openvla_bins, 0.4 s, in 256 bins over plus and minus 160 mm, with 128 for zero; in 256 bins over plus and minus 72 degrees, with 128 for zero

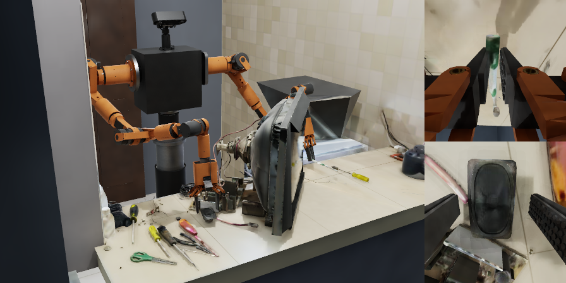R -18 258 1659, 5 97 24, -97 10 -22, 69. L 474 77 2117, 23 97 0, 82 -20 54, 10. Camera 860, 0 -94 -34

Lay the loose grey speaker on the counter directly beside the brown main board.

128 128 128 128 128 128 247 157 144 113 128 125 127 0
